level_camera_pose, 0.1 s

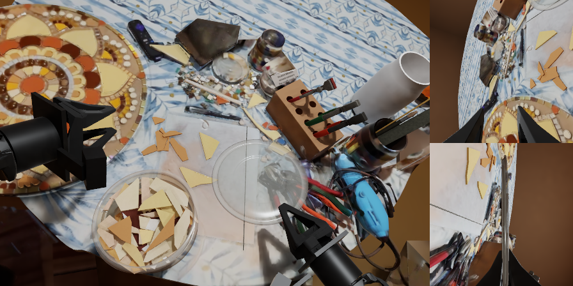R 233 524 131, -52 24 82, -18 -97 17, 4. L -68 453 233, 69 43 58, 0 81 -59, 32. Camera 629, 18 89 42, 98 -20 0
R558631283448524582482403517004 L483613308569543558500581441032

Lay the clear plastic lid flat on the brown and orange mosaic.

R553628289442527577486404523000 L483613308569543558500581441033
